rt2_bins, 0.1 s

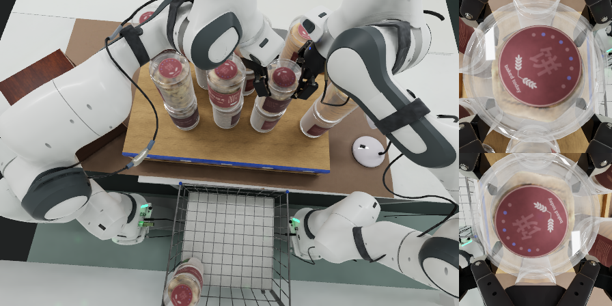R 394 -185 392, 1 20 -98, 100 -2 1, 87. L 394 -111 391, 0 -44 -90, -100 -1 0, 88. Camera 2 -1 970, 27 -2 -96, 8 -100 4

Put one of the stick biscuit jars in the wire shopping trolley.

0 127 128 130 128 128 128 27 127 128 130 128 128 128 29
